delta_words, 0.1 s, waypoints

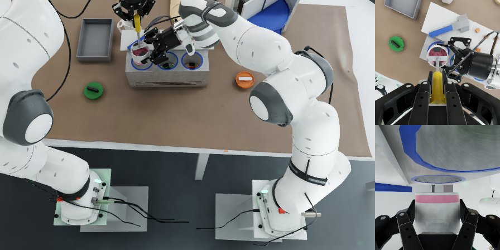R -171 928 664, -88 41 -25, 28 0 -96, 70. L -161 754 667, -6 100 -2, 91 6 40, 18. Camera 1094, 1 93 37, 100 -1 0

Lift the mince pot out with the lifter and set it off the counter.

R right 2 up 2 near 2 tipaway 0 close 40 L up 27 away 2 ccw 1 close 18
